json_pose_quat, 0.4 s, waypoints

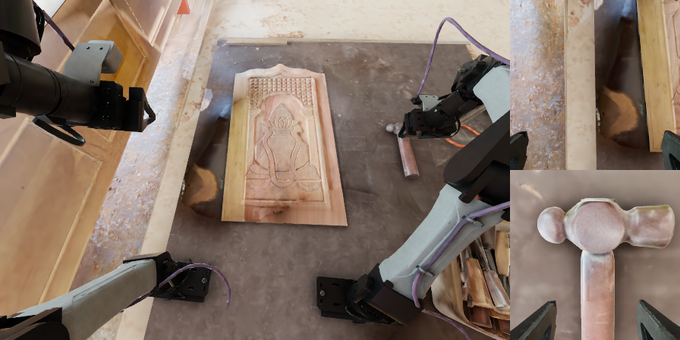R 451 -427 55, 12 1 -99, 0 -100 -1, 54. L 282 274 308, 48 0 -88, -1 -100 -1, 90. Camera 60 0 601, 40 7 -91, 9 -100 -4
{"right": {"position": [0.451, -0.427, 0.055], "rotation": [0.004, -0.998, -0.001, -0.059], "gripper": 0.054}, "left": {"position": [0.282, 0.274, 0.308], "rotation": [0.004, -0.969, 0.007, -0.245], "gripper": 0.090}}

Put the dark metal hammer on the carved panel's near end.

{"right": {"position": [0.450, -0.428, 0.057], "rotation": [0.002, -0.998, 0.001, -0.059], "gripper": 0.055}}
